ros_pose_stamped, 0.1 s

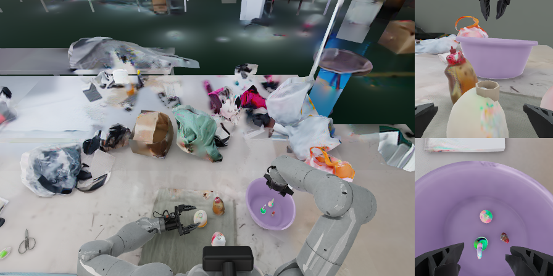R 445 -289 199, 15 -15 -98, -69 -72 1, 44. L 366 111 83, 27 -96 -8, -96 -27 0, 78. Camera -76 46 1174, 67 1 -74, 0 -100 0
right_pose: {position: {x: 0.4453, y: -0.2890, z: 0.1994}, orientation: {x: 0.922, y: -0.372, z: 0.098, w: 0.042}}
right_gripper: {position: 0.0438}
left_pose: {position: {x: 0.3665, y: 0.1109, z: 0.0831}, orientation: {x: 0.585, y: -0.441, z: 0.542, w: 0.410}}
left_gripper: {position: 0.0782}

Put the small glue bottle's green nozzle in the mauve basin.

right_pose: {position: {x: 0.4453, y: -0.2889, z: 0.1993}, orientation: {x: 0.922, y: -0.372, z: 0.098, w: 0.042}}
right_gripper: {position: 0.0441}
left_pose: {position: {x: 0.3605, y: 0.1384, z: 0.1146}, orientation: {x: 0.584, y: -0.440, z: 0.546, w: 0.409}}
left_gripper: {position: 0.0787}
